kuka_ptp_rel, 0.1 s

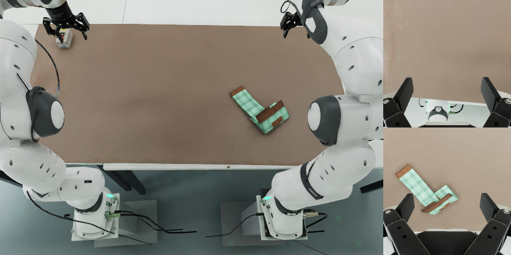R joints 2 2 -4 -92 1 92 0, 559 -415 315, -6 1 -100, -2 -100 0, 88. L joints -2 1 2 -93 -2 88 -5, 540 444 311, -11 -4 -99, 15 -99 2, 88. Camera -195 -14 1123, 41 0 -91, 1 -100 0

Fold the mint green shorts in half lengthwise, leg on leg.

R: PTP_REL {A1 0.16, A2 -1.71, A3 0.06, A4 -3.69, A5 0.01, A6 2.15, A7 3.71}
R: GRIP(48.3)
